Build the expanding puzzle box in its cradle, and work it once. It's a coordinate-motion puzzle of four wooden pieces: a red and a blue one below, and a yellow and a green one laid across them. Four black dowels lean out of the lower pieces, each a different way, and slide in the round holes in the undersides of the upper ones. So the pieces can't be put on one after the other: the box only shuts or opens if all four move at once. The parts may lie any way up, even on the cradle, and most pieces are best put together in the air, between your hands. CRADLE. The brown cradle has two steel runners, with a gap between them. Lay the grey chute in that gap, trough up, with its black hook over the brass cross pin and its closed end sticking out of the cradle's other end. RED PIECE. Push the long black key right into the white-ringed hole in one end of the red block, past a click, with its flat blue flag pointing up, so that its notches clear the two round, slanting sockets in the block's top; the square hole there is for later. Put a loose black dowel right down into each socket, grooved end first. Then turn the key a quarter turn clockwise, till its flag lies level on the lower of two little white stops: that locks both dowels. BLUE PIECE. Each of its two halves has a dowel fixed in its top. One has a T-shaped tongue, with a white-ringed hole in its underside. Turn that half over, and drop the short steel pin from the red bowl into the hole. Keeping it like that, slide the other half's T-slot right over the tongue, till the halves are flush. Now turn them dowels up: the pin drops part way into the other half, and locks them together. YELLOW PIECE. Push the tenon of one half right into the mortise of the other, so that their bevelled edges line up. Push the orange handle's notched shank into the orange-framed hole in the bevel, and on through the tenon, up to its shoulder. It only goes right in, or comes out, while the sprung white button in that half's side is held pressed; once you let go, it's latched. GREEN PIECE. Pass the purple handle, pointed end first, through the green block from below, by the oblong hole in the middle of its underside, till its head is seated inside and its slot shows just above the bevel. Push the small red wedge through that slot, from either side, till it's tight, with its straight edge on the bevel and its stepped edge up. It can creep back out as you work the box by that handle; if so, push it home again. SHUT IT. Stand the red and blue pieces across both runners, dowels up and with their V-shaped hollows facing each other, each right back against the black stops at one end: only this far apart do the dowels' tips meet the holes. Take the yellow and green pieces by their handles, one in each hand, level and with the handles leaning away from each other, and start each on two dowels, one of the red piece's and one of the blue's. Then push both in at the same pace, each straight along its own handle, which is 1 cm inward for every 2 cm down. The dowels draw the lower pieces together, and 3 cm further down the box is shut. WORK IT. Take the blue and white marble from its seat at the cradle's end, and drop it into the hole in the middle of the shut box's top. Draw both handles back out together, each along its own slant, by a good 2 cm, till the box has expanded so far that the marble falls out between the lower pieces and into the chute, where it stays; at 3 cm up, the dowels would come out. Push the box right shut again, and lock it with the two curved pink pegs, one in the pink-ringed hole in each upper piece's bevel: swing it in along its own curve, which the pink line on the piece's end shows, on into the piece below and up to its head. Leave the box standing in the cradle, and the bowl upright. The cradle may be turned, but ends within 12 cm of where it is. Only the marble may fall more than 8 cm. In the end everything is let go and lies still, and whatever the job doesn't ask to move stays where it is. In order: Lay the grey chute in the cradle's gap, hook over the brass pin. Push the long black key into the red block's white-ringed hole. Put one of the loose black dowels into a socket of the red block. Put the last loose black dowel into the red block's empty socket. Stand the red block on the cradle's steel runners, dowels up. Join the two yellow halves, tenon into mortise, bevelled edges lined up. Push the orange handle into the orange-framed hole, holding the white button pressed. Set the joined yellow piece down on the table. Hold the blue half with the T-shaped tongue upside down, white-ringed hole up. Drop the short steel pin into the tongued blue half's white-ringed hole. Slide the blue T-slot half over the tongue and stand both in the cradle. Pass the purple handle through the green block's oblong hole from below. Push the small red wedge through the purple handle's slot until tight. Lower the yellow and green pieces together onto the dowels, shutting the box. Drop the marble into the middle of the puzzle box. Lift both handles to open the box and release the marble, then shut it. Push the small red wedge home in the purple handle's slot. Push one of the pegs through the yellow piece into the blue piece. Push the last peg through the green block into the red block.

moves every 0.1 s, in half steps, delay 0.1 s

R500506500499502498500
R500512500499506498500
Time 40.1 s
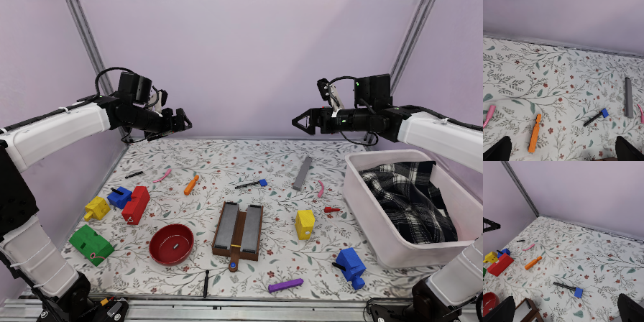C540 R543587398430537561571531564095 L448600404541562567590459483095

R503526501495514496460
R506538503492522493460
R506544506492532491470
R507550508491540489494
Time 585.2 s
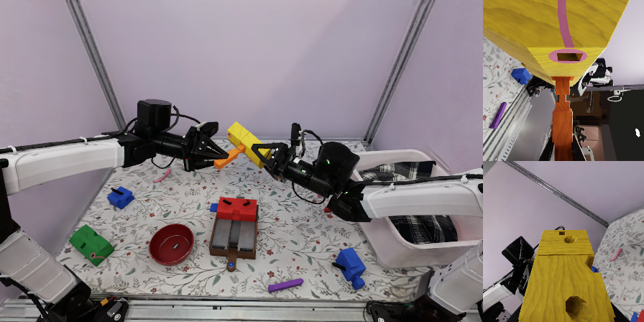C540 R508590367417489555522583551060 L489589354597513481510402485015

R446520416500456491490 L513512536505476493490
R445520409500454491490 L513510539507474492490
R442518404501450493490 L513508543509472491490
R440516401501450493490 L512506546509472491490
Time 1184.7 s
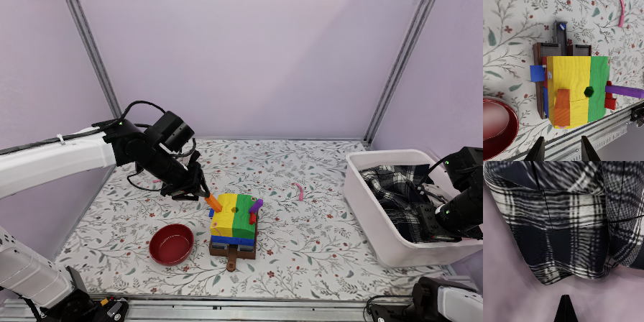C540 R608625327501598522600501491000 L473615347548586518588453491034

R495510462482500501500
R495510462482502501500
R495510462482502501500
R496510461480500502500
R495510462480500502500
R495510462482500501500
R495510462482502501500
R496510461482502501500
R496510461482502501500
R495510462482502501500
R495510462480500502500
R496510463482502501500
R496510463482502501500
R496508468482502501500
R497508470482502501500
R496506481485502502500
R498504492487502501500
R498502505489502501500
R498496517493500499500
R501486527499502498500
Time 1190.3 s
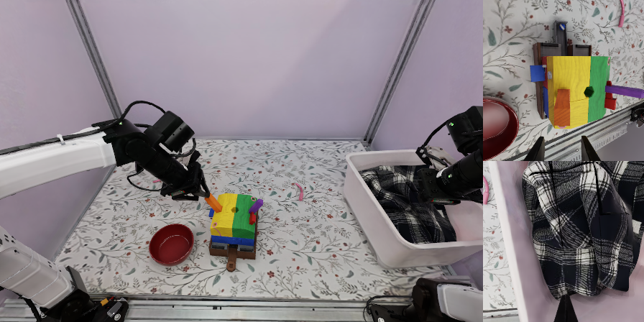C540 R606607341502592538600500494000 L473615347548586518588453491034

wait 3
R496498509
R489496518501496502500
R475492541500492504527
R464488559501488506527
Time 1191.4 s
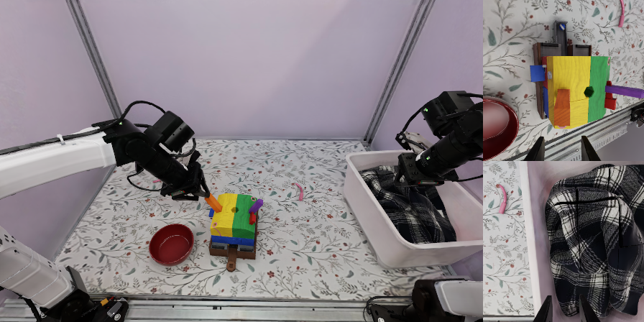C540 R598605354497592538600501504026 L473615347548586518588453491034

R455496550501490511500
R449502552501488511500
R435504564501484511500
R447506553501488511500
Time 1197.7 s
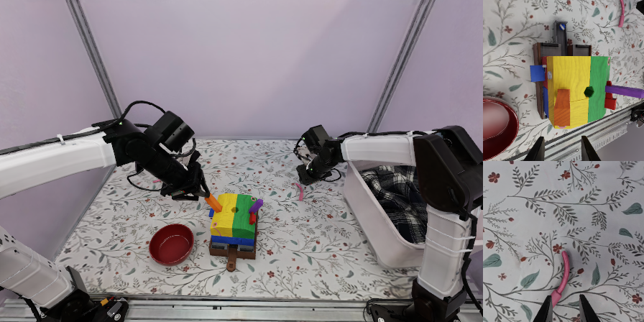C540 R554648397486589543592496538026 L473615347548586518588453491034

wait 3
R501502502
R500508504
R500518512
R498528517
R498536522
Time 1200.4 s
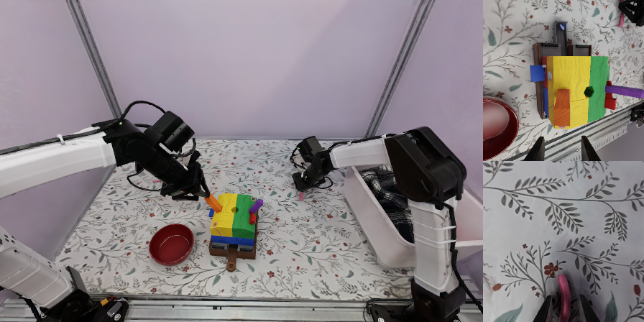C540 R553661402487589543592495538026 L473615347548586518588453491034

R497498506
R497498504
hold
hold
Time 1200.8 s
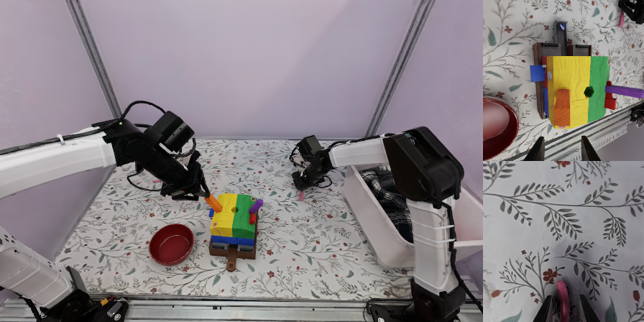C540 R553661404487589543592495538026 L473615347548586518588453491034

R498498497
R498498497
R498498497
R498498497
R498498497
R498498497
R498498497
R498498497
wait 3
R501498497500500500474
R499498498500500500474
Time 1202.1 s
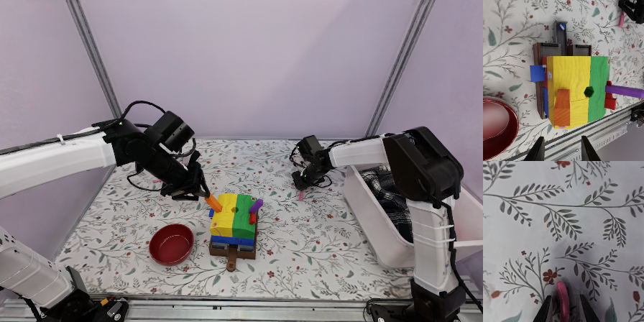C540 R553661404487589543592495538026 L473615347548586518588453491034

R502498499500500500486
R500498500502500499493
R500498500502500499493
R500498500502500499493
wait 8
R503498501
R503498501
hold
hold
hold
hold
R503492501 L503500496501502502500
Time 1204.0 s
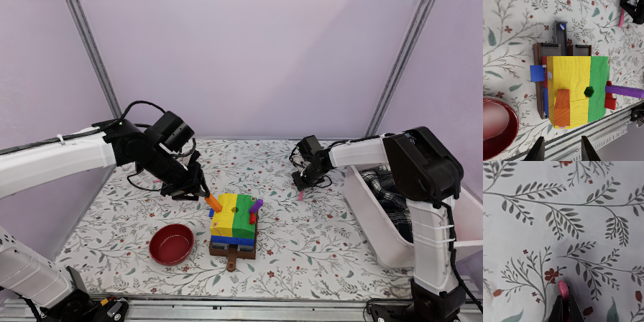C540 R553661404486589543592496538007 L473615347548586518588453491034

R502484499 L505498493502506503500
R500466496 L509498491508512509500
R495448491 L511496487512518514500
R488426479495504503493 L516492484519526522500
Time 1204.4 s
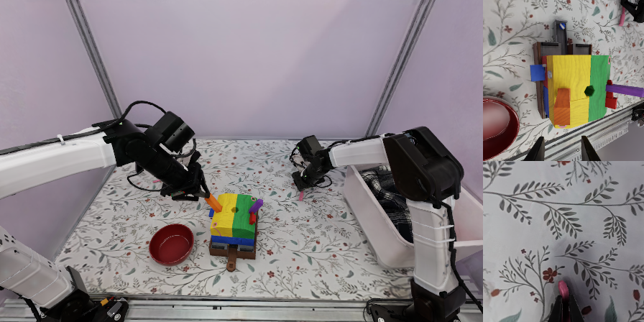C540 R553661403487590542592495538007 L473616347547586518588454489034

R482406471492508507493 L518488483524532526500
R468402456485514511493 L516488484526534529500
R457406439480518513493 L514490483526534531500
R462430441480518513493 L506494490522526527500
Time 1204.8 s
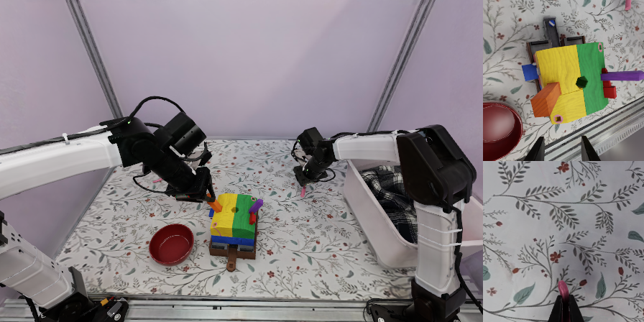C540 R552652400488591539594497535007 L477614343542589519589464472034

R460446428476522514493 L504494491521526525500
R459452422470524517493 L502494492523526524500
R456450421470526517493 L505492493523526524500
R449442416470526519493 L509490491523526524500
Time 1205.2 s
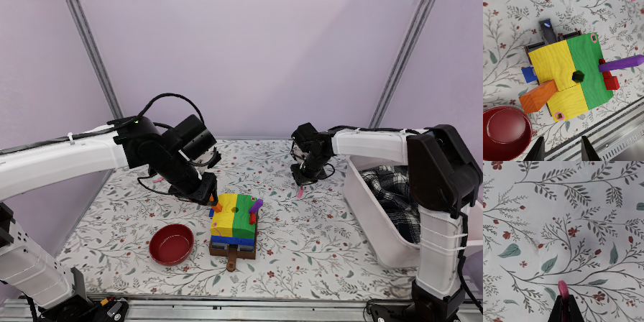C540 R549647392489594532596501528007 L478613341536591522588475459034

R448438412468530520493 L509490491524526526500
R452442414468528520493 L509492491523526524500
R450442411465530520493 L509492491524526526500
R450444406465530520493 L507492492524526526500
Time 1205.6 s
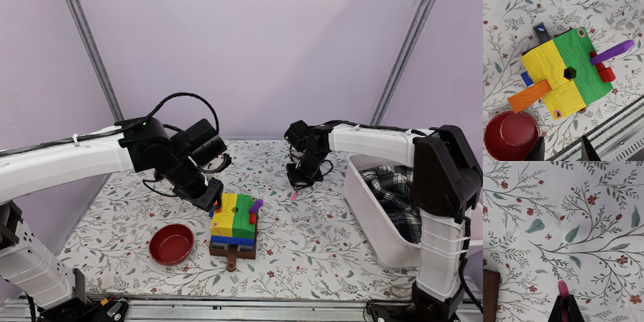C540 R543642382487597522598509516007 L480612339531592526583487446034

R452444410467530519493 L508490493524526526500
R452442406465530520493 L507490492524526526500
R452440406465532520493 L507488492524526526500
R455442411465530520493 L505488493524526526500
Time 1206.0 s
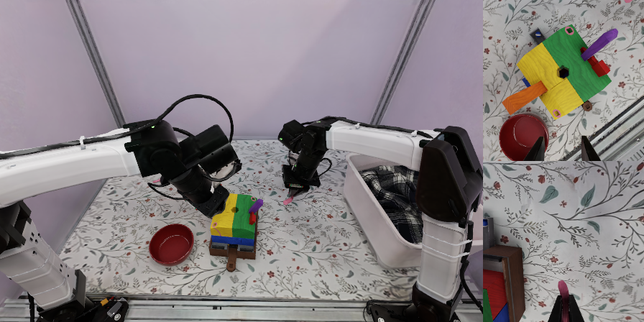C540 R537637370484598510599517501007 L483611336525592531575502433034

R453440407464530518493 L506488494524526526500
R451440404461530517493 L506490494525526528500
R453440407464530518493 L506490494524526526500
R454440405462530519493 L507488492525526528500
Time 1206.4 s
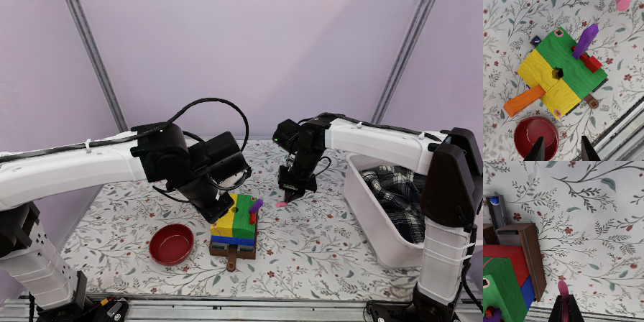C540 R532632361479598501597521488007 L485610334521591536566514426034

R454438402461532517493 L507486492526528527500
R459442411463528516493 L506486494525526525500
R458444413465528515493 L507486492527528528500
R459444415465526515493 L509484492531532531500
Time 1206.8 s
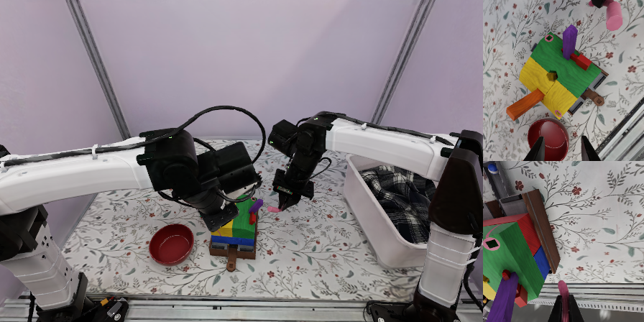C540 R525627348472596490593524471007 L487609331517589542551528419034

R466448427469524515493 L514482488532536533500
R472452438473518513493 L514482488535538533500
R482462455478514510493 L514482488536538535500
R489472467483508507493 L513480490537538537500
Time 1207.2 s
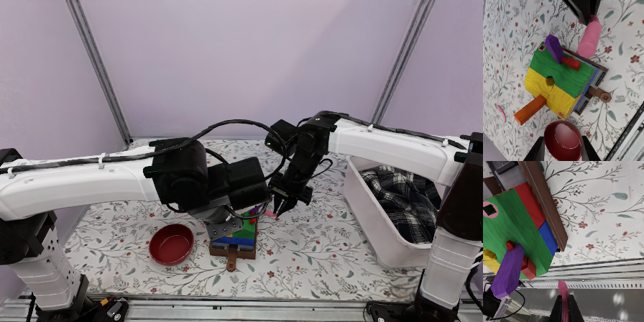C540 R521623341467593485588525461007 L491608328515586550532543416034

R492476473487506505493 L515480489537538537500
R493478474489502504493 L513478490538538536500
R493478474489502504493 L513478490538538536500
R494478476490500506493 L515476489538540536500
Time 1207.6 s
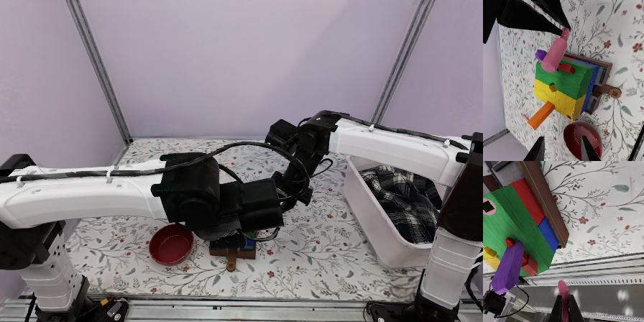C540 R521623340466593484587525458007 L494607325513581557511556418034

R494478476490500506493 L517474490538540536500
R494478476490500506493 L517474490538540536500
R494478476490500506493 L517474490540540535500
R494478476490500506493 L519474489539540533500
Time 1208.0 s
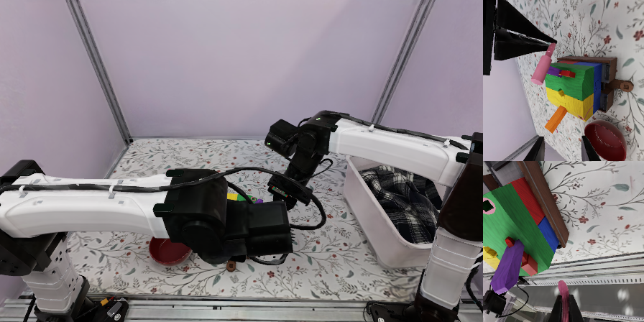C540 R521623340466592483587525457007 L497605321515574566483568428034

R495478478491500505493 L521474488539540533500
R495478478491500505493 L524476486539538533500
R495478478491500505493 L526480485539538533500
R495478478491500505493 L526480485539540533500
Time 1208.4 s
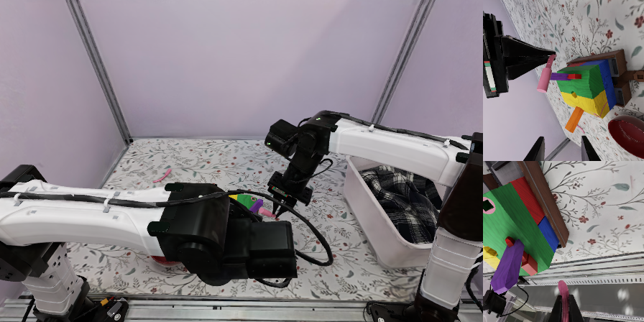C540 R521623340466592483587525457007 L500602318519566572460572444034

R495478478491500505493 L528480489538540531500
R495480480491500505493 L527482492540538530500
R495482487493500504493 L523490503536532528500
R496486493 L520492512532526524500
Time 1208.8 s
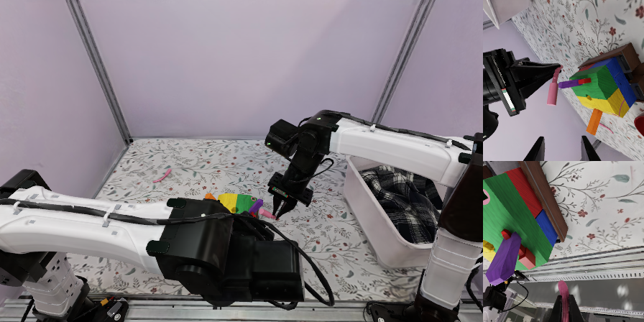C540 R520621338465592481587524457007 L505601315525560576440572464034

R498492497 L512490514525518516500
R498496497 L510488517521512509500
L505488518516508505500
L503488521515504503500
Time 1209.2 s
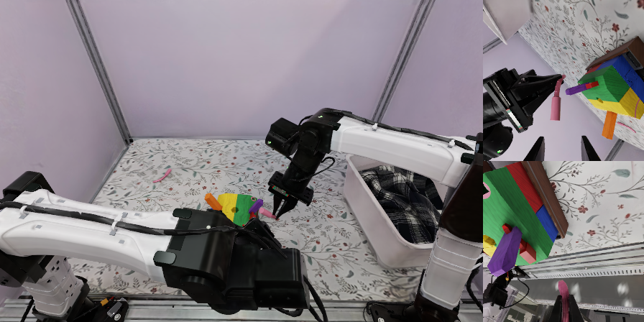C540 R520620337464591480587524456007 L508602315528556578431568475034

L498482522512502500500
L496482525511498499500
L495484524510498497500
L491486521510496497500
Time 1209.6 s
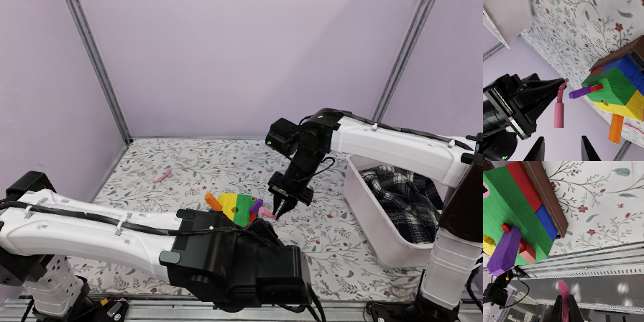C540 R520620337464591479587524456007 L510603317529555578429567480034

L489486518508496498500
L490480515508496498500
L489480513507496496500
L489480513507496496500
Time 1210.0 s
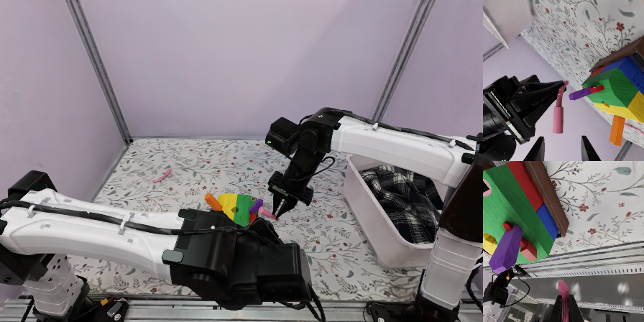C540 R520620337464591479586525456007 L510604318529555578429567480034

L489480513507496496500
L487480514508496498500
L487480514508496498500
L487480514508496498500
L487480514507496496500
L487480514507496496500
L487480514507496496500
L486480512508496498500
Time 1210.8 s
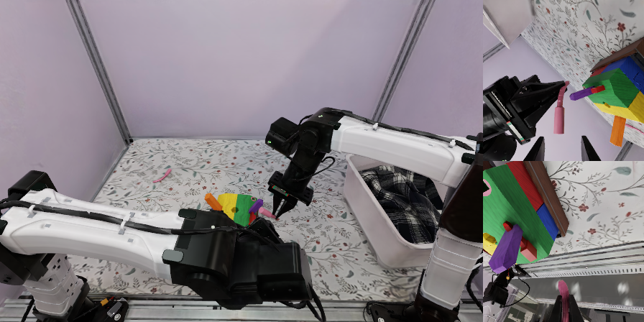C540 R520620337464591479586525456007 L510604318530554578429567480034

L486480512508496498500
L488480511508496498500
L490484510506496499500
L490486510506496499500
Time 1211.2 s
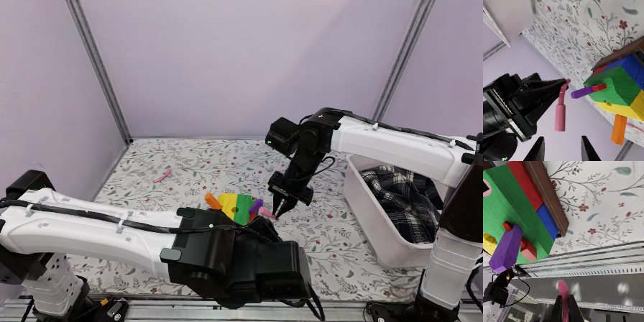C540 R520620337464591479586525456007 L510603318530554579429568481034

L489486509506496499500
L489486509506496499500
L489486509506496499500
L489488509506496499500
L489488509506498499500
L491488508
L492490507
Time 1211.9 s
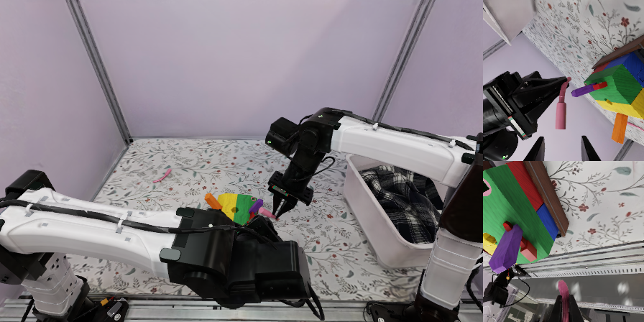C540 R520620337464591479586525456007 L509603318529553580429568481034

L495490507
L497490506
L495490507
L495490507
L495490507
L494490506
L494490506
L494488506
L494490506
L494490506
L496490505
L496490505
L496490505
L496490505
L496490505
L496492505
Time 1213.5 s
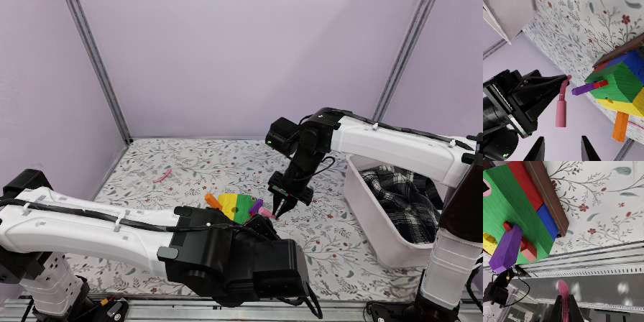C540 R520620337464591479586525456007 L509602319529552580429568481034

L496492505
L497496504
hold
hold
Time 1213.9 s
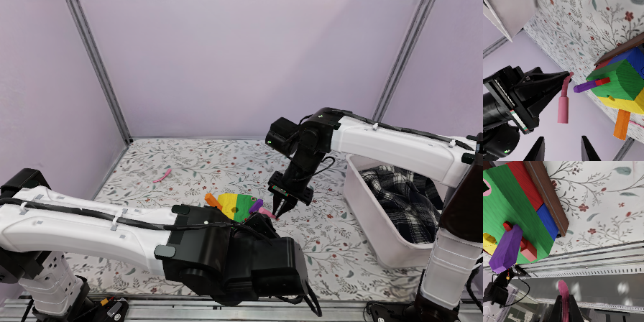C540 R520620337464591479586525456007 L509601319529551581430569482034

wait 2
L500504504
L502506508
L504510516499502503500
L508512523499504503500
L513514527497506504500
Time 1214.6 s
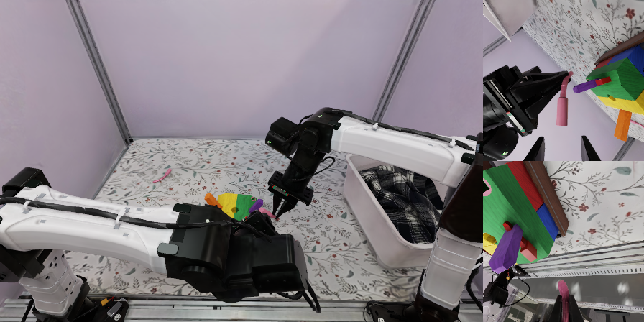C540 R520620337464591479586525456007 L509602321528551581429568482034

L517516527497508502500
L519516517494508501500
L519518510494508501500
L519516505493508499500
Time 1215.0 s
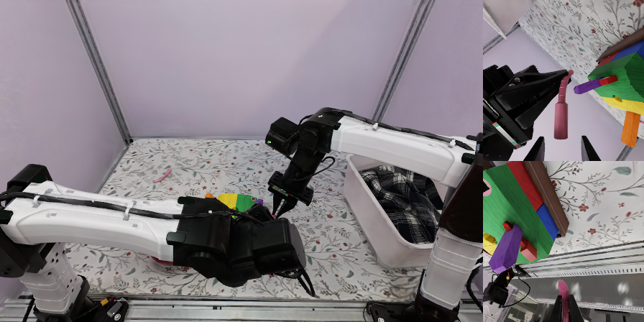C540 R520620337464591479586525456007 L509603327527550582428567483034

L518518504495508498500
L515520503493506499500
L515518503493506499500
L516516505495506498500
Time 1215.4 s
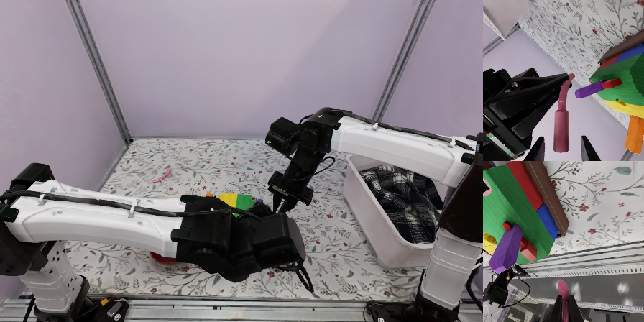C540 R520620337464591479586525456007 L510605329528550582427567484034

L515516503495506498500
L513518499493504499500
L514514497493504499500
L513514495493504499500
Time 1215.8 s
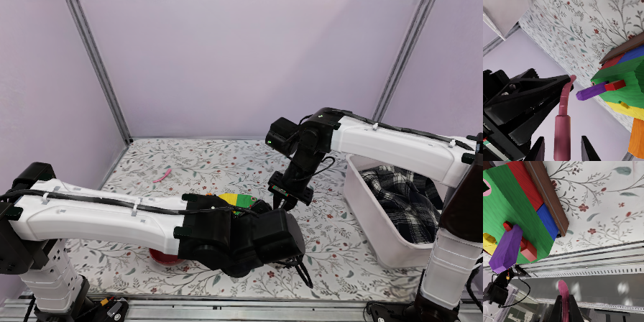C540 R520620337464591479586525456007 L511605330528550582427567484034

L512512493493504499500
L514512492493506499500
L514512492493506499500
L514512492493504499500
L512512493495504498500
L512512493495504498500
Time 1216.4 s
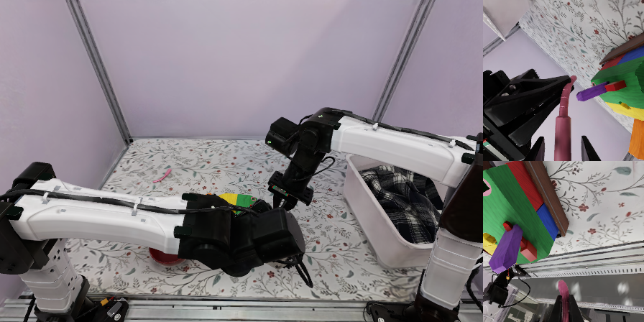C540 R520620337464591479586525456007 L511605330529550581427567484034

L512512493495504498500
L509514492493504499500
L509514492494504501500
L508514493494504501500
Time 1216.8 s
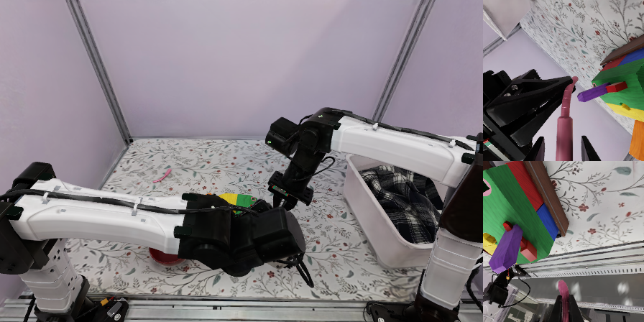C540 R520620337464591479586525456007 L511605330529550581428567484034

L508512493496504500500
L508512493
L508512493
L506512494
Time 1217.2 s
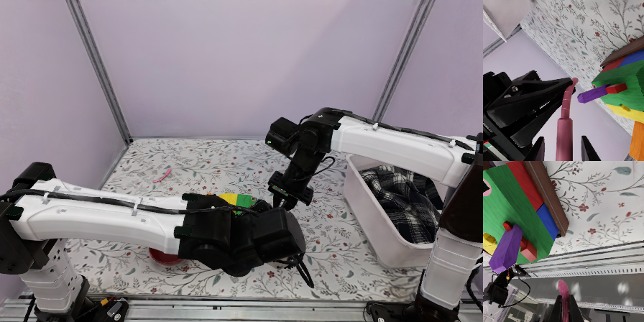C540 R520620337464591479586525456007 L511605330530551581428568484034

L506512494
L506510494
L504508495
L504508495
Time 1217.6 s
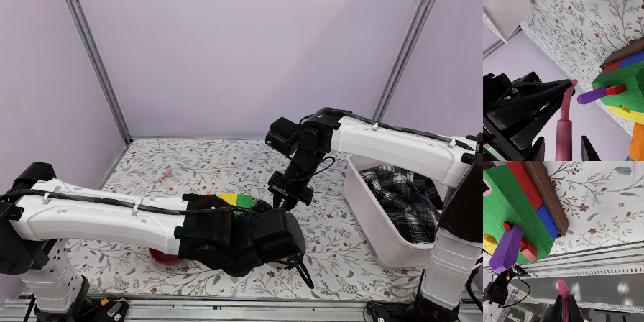C540 R520620337464591479586525456007 L512606330530551580428567484034

L504508495
L504508495
L504508495
L505508497
L503506498
L503506498
L502506499
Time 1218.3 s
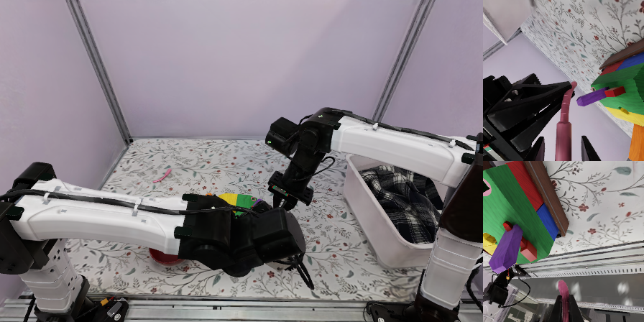C540 R520620337464591479586525456007 L512606330531552580428567484034

L502504499
L502506499
L502504499
L502504499
L502504499
L502504499
L502504499
L502504499
L502504499
L502504499
L502504499
L502504499
L502504499
L502504499
L502504499
hold
L500502500500500500466
L500500500500500500466
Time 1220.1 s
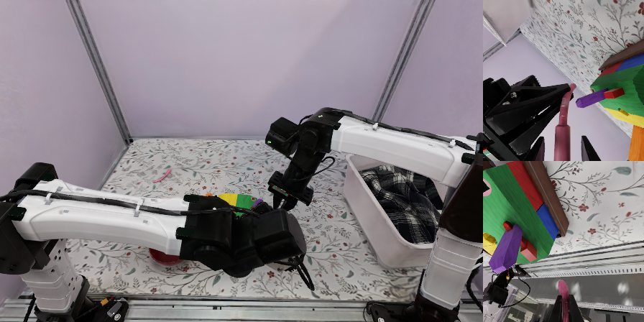C540 R520620337464591479586525456007 L512607330531552580428567484034

L500498500500500500482
L500498500500500500488
L500498500500500500488
L500498500500500500488
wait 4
R500500500500500500515
R500500500500500500515
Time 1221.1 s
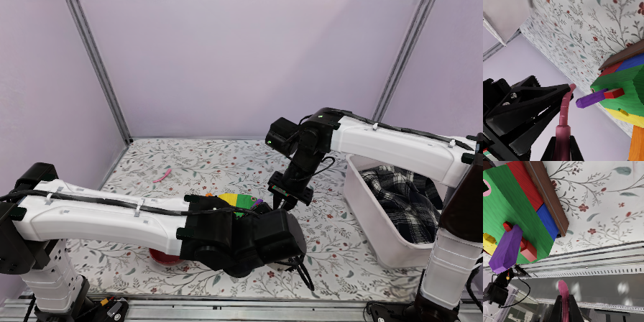C540 R520620337464591479586525456008 L512607330530552580427567484013

R500500500500500500513
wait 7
R503494505
R507488508
R513474511
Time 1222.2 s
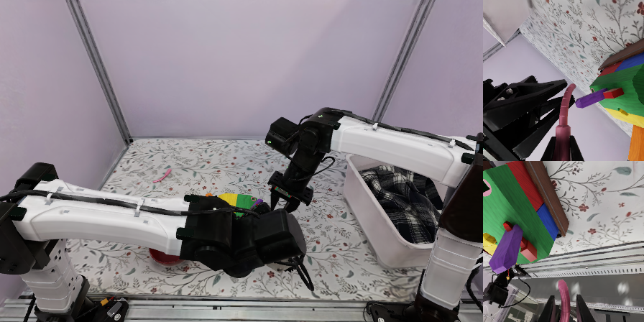C540 R520620337464591479586525456021 L512607330530552580427567484013

R520464512500502500500
R524458510504500503500
R528458509507500505500
R522466499516498512500
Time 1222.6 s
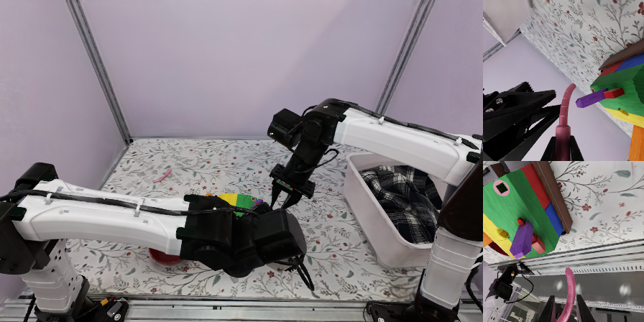C540 R520615339462591481586526456021 L512607330530552580427567484013

R517466493524496519500
R510476485534496529500
R499490489542496534500
R484504493549496539519
